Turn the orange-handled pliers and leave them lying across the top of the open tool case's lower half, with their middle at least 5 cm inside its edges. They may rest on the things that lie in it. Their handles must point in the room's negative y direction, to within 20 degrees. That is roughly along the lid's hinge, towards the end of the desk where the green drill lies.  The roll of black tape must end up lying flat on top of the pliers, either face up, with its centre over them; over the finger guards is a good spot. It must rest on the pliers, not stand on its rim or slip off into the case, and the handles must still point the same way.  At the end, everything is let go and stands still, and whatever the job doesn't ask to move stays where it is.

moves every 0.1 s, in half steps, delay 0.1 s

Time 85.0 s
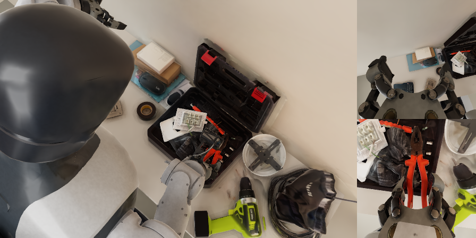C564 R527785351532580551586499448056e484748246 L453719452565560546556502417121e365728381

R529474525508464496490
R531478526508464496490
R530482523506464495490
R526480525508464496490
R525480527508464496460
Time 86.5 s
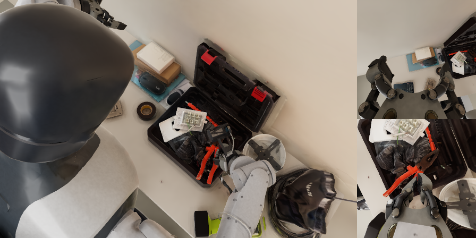C564 R536784362468574558589502546000e522740253 L453719452565560546556502417121e365728381

R520500521504476498500e563462524
R518506512502484497500
R515506510502492497500
R508504510502494497500e525480505
R504500512503494499500e532476503
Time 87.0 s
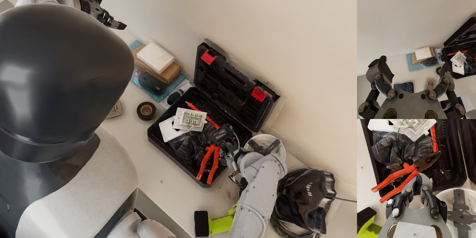C564 R537787364460573555582502557000e530736257 L453719452565560546556502417121e365728381

R511502505502494497500
R509504504
R505504506501496498500e524480504
R504500508e524480504
R500500500500500500500
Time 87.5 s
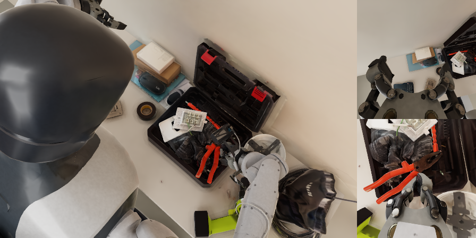C564 R538789364459573555581502558000e534733257 L453719452565560546556502417121e365728381

R500500500
hold
hold
hold
R500478500
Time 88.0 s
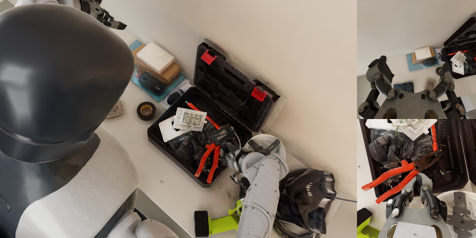C564 R538789364459573555581502558000e536731256 L453719452565560546556502417121e365728381

R500458500
R497446501501504498514
R497444501504510498507e529464469
R492460497504520498512e519468458
R497478491499530497507
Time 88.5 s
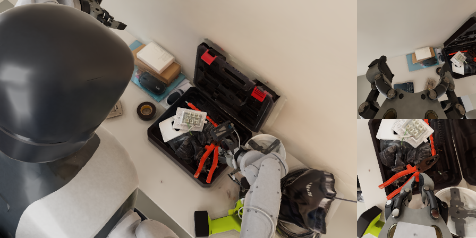C564 R538780363465573558586502550009e538727250 L453719452565560546556502417121e365728381

R486486488500532500518
R482488488500532500513
R482490488501532498519
R480490486501532498513
R479492485500534500519
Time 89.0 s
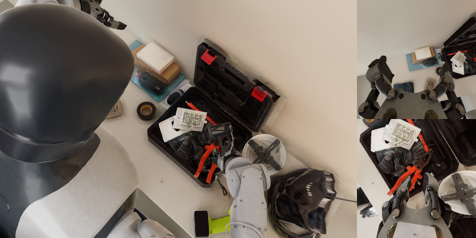C564 R536778360483574565597501523032e536726241 L453719452565560546556502417121e365728381

R480490486500534500513
R479490488501532498519
R478490490501532498513
R475490490502532501519
R474490492502530501513
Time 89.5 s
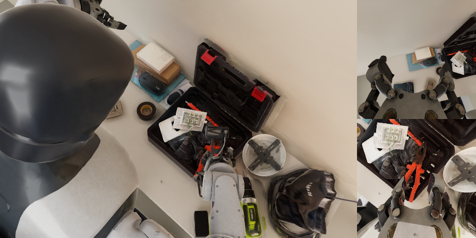C564 R533777356508575566599500488063e530728236 L453719452565560546556502417121e365728381

R481492496502518501508
R481492499503514502512
R489492498503518499511
R483492496502520501507
R487492501502512501500
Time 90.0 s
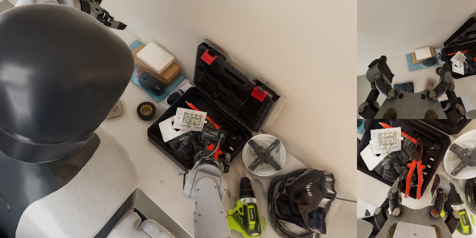C564 R530777354520575563596499471080e526731236 L453719452565560546556502417121e365728381

R487492501502510501507
R491492499503516499507
R489492502503510499505e482514505
R491494503
R497494505
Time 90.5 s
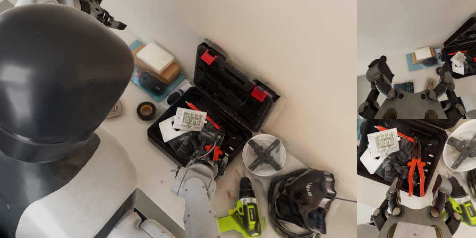C564 R528776353526575561592499461087e523734237 L453719452565560546556502417121e365728381

R499494504
R499494504
R501494506
R502494504
R501494503
R501496503
hold
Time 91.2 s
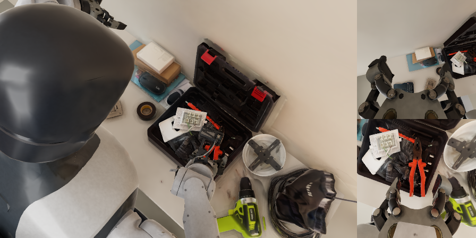C564 R528776353526574562592500461087e522735237 L453719452565560546556502417121e365728381

hold
hold
R502520501494500501488
R502542501489500502488
R501532503493500500491
R501526503496500499491
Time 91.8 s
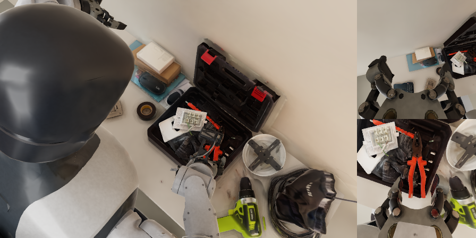C564 R528780353526577558592499461076e522736238 L453719452565560546556502417121e365728381

R501528503496500499493
R502530501496500499495
R501518503
R501514503
R499514502
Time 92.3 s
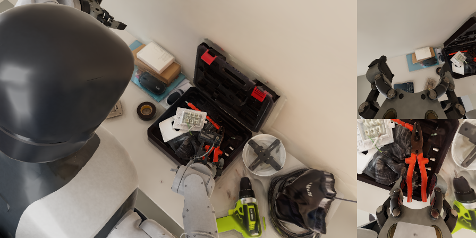C564 R528786354526579556592497461069e521737240 L453719452565560546556502417121e365728381

R500516500
R498516499
R495518497
R493518495
R496518495
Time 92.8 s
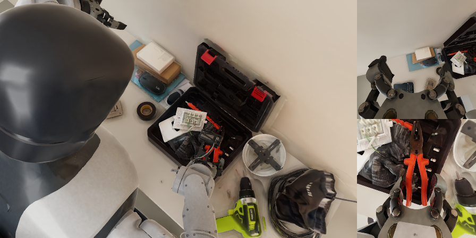C564 R529789354526578557592497461069e520737240 L453719452565560546556502417121e365728381

R496512495
R496512492
R496512492
R496512492
R496512492
R496512492
R496512492
R496512492
R496512492
R496512492
R496512492
R496512492
R496512492
R494512491496500502492
R494512488496500502492
R492512487496500502494
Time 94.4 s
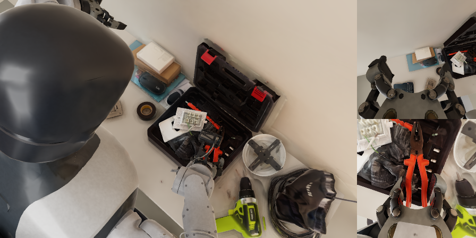C564 R529789355527577557592497461062e520738240 L453719452565560546556502417121e365728381

R492510487
R494510488
R495510489
R495510489
R495510489
R497510491
R496510492
R496510492
R497510491
R497510491
R496510492
R496510492
R496510492
R496510492
R497490493
R497468493
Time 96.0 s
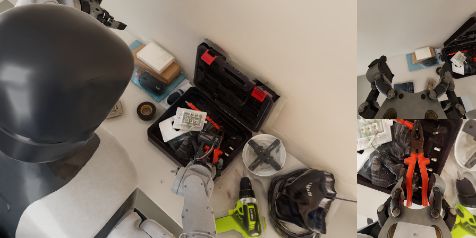C564 R528789353526579556592497461061e521738242 L453719452565560546556502417121e365728381

R512466528495500504494
R529468564493500503494
R531472568496500502500
R528480568495500504492
R528490565492500504492
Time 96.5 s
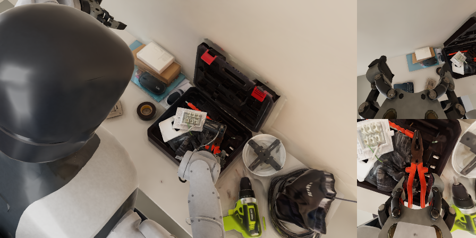C564 R531786361522585548592498462054e523739252 L453719452565560546556502417121e365728381

R527486567494500501495
R515486545
R510498531500500500500
R510510524
R512510525499500502500e512494525
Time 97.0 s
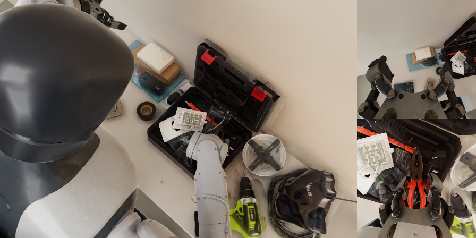C564 R535788370521587544592498461049e525740264 L453719452565560546556502417121e365728381

R508502520e515490517
R504502512
R503506507
R501510506
R498512503
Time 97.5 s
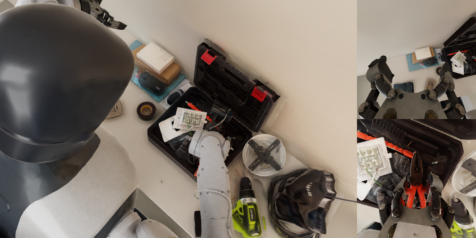C564 R536790372520587544592498461049e526739266 L453719452565560546556502417121e365728381

R496514502
R494514501
R493514500
R491510499
R492508497
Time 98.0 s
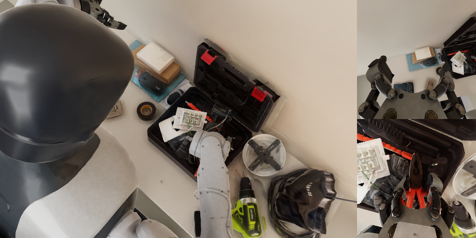C564 R537791373521587545592498461049e526740266 L453719452565560546556502417121e365728381

R492508497
R492508497
R492508497
R491508496
R491508496
R492508497
R492508497
R492508497
R492508497
R491508496
R491508496
R492508497499498502460
R492508497499498502460
R493508495497500501463
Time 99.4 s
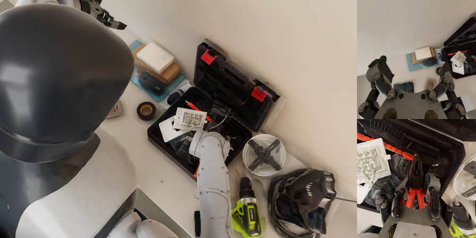C564 R537791374521587545592498462036e526740266 L453719452565560546556502417121e365728381

R495508494497500501469
R496506495499500502469
R496506495499500502469
R496508495
R496508495
R496506495
R495506494
R495508494
R496508495
R496506495
R496506495
R496508495
R496508495
R496506495
R496506495
R496508495
R495492494
R493474493
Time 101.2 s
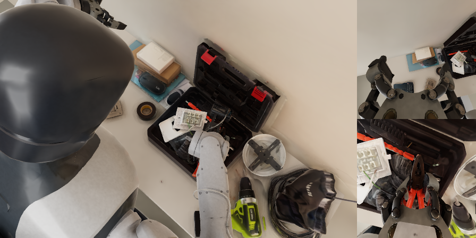C564 R536791373521587545592498461033e526740266 L453719452565560546556502417121e365728381

R495458497
R500442507
R508452513
R511468515505500496490
R510482510
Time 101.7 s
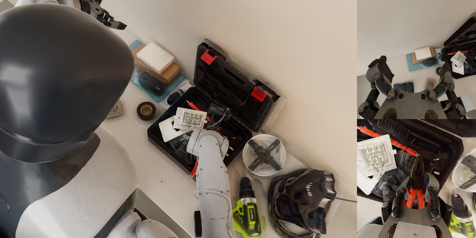C564 R534786371519589542592499462033e527739266 L453719452565560546556502417121e365728381

R509482511
R509482511
R509482511
R506486509
R504492505
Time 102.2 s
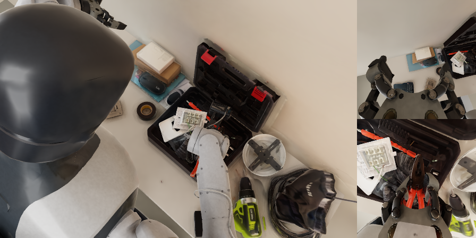C564 R535785371520588543592498461033e527738266 L453719452565560546556502417121e365728381

R502496504
R503496502
hold
hold
hold
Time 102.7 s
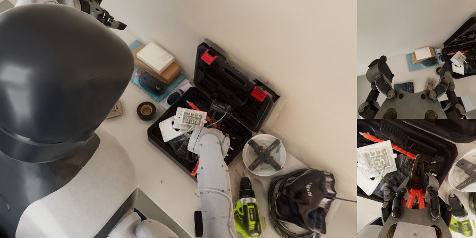C564 R535784372520588544592498461033e528738266 L453719452565560546556502417121e365728381

hold
R496500502502492501490
R494500505502486501490
R492500504502476501490
R490500508502468501490
R494500508503466499490
R494500508503466499490
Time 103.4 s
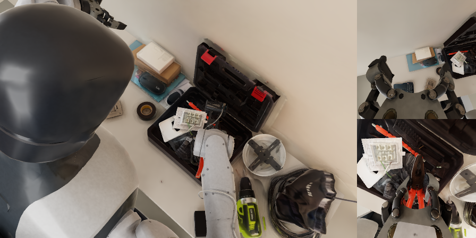C564 R532783374509587549598500482033e530737265 L453719452565560546556502417121e365728381

R494502508502466501490e526480498
R493502510502466501490e525480503
R494500508502464501490
R492500509503464502490
R493502510502466501490
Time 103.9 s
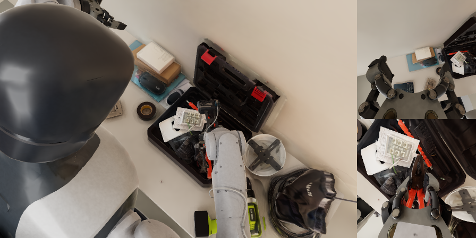C564 R529783377491585552599501516033e535733266 L453719452565560546556502417121e365728381

R494504508502466501490
R493504510503464502490
R492504509503464502490
R493504507502466501490
R492504509502468501490
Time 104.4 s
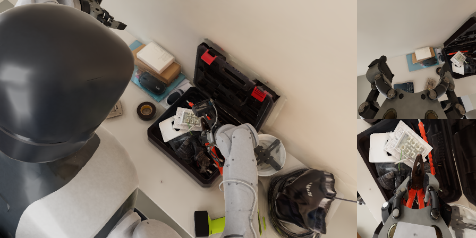C564 R527783379473583548588501548033e538730270 L453719452565560546556502417121e365728381

R493508510502474501490
R492514512502480501490
R493518507502490501490
R495516504499496502490
R494516501
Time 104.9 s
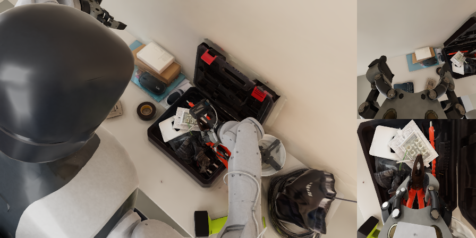C564 R525786380464583544578500563033e539728275 L453719452565560546556502417121e365728381

R496516502499498502490
R496514502502496501490e509488504
R497516501e512486504
R499518494
R501516491
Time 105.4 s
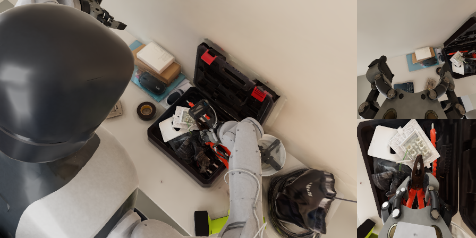C564 R524787382463581544576500565033e540727276 L453719452565560546556502417121e365728381

R501516491
R501516491
R501516491
R501516491
R501516491
R501516491
R501516491
R501516491
R501516491
R501516491
R501516491
R501516491
R501516491496500499519
R501516491496500499519
R501516491496500499517
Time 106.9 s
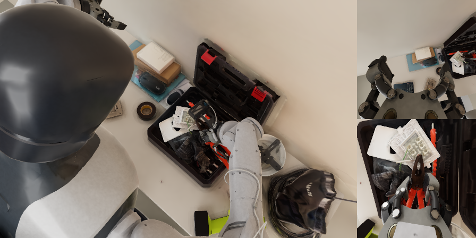C564 R524788382463582544576500565040e540726276 L453719452565560546556502417121e365728381

R502510494
R501508496
R501506496
R501506496
R503482492
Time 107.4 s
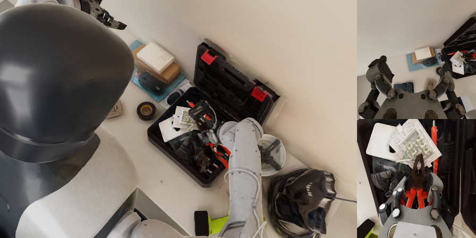C564 R524788382463582544576500565051e541726275 L453719452565560546556502417121e365728381

R504458491
R517428475502506501500
R529406462504512501500
R539428447504514498500
R535454442504514498500
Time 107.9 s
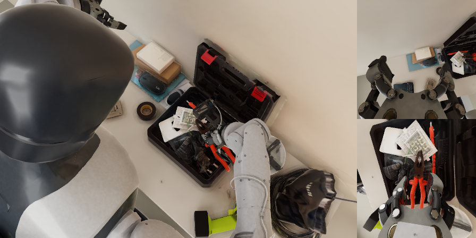C564 R530774373466583545580500559051e545722266 L453719452565560546556502417121e365728381

R530472436500516500500
R519482455501510503500
R521480456502510501500
R522476447502514501500
R529472437502516501500
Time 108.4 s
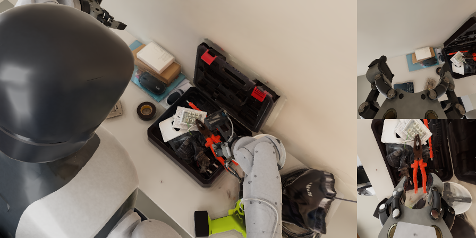C564 R536770362471583549586500550051e547717253 L453719452565560546556502417121e365728381

R518480456500510500500
R519480458500510500500
R519476455502512501500
R524480451500512500500
R516484460500510500500
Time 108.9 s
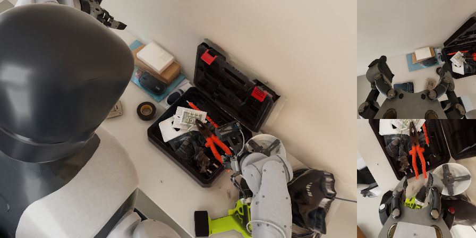C564 R543764348478583552592500539051e547708239 L453719452565560546556502417121e365728381

R508488474502506501500
R505488479502504501500
R504488481
R504490483502504501500
R502492487
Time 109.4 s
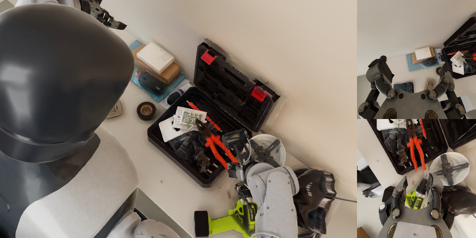C564 R547762343481583553594500534051e547701232 L453719452565560546556502417121e365728381

R500492490501502503500
R498492492502502501500
R498492492
R500492490502502501500
R499492494
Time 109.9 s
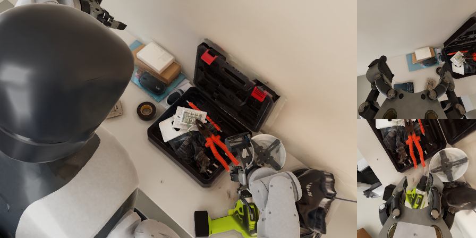C564 R548761340482583553595500532051e546698229 L453719452565560546556502417121e365728381

R496494499
R492496502
R492496502
R493496503
R496498502
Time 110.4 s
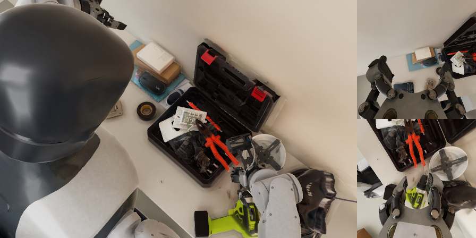C564 R548760339482582554595500532051e546697228 L453719452565560546556502417121e365728381

R496498502
hold
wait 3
L506502499e502500501
L519510494501506503500e508500506
L540522484499516504500e516502511
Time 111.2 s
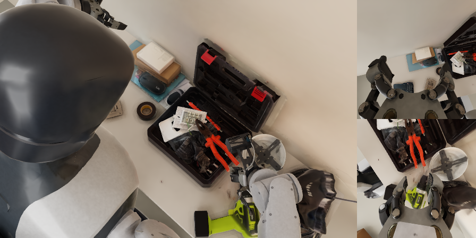C564 R548760340481582554595501532051e546697228 L454720452565560546556503417121e365728382

L557534476499522509500e525502517
L574544466499528512500e531502522
L587552455501534513500e538500526
L593558445501538516500e541498528
L595564436504542519500e546494532
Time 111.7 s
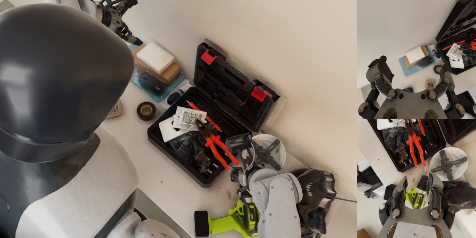C564 R547760340481582554595501532051e546697228 L471730444568567530534508406121e372728387

L593568428505546521500e549492534
L588572422509548523500e551488535
L578576422511550527500e553484536
L565578423512550528500e553480536
L548578431514548529500e551478532
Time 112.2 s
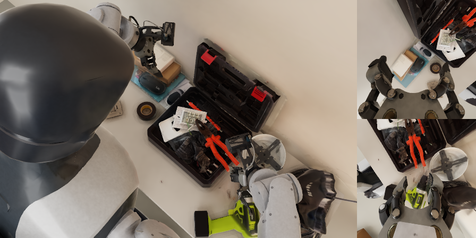C564 R547760340481582554595501532051e546697228 L493751423559581506485518403121e385725396

L532578439516548530500e547476530
L518574452518544530500e546474529
L508568464520540528500e540474527
L498562474516536526500e536474522
L492552487515528525500e531476519
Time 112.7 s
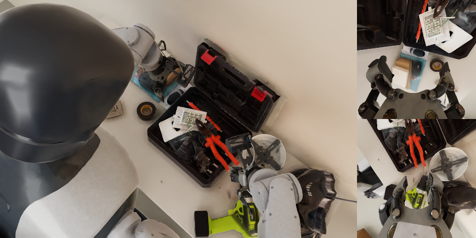C564 R547760340481582554595501532051e546697228 L497767412540592500448522418121e395720402

L488542496512522521500e524480514
L490530500511518515500e516484511
L493518503506510509500e510490507
L497506501e503496502
hold
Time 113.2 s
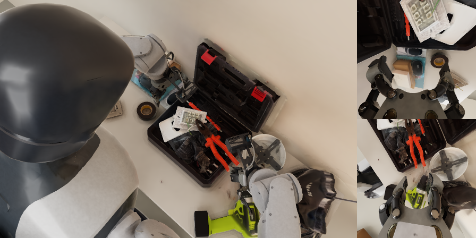C564 R547760340481582554595501532051e546697228 L495776411527596503433521429121e400716405

hold
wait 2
L509506501500500500460
L519512504500500500460
L527516504500500500460
L528516505500500500460e527476514
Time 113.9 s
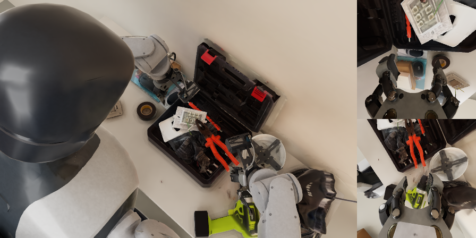C564 R547760340481582554595501532051e546697228 L498777411527596502433521429077e403716405

L528518505500500500460e527470516
L524516511503500502460
L523516509502500501460
L522512503501500498466
L517510504500500500482
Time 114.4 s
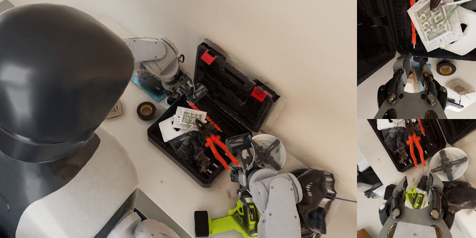C564 R547760340481582554595501532051e546697228 L504781412527596503433521429009e409713406

L512506501e513482509
L511504502e512480511
L507504507
L508506506
L511508502
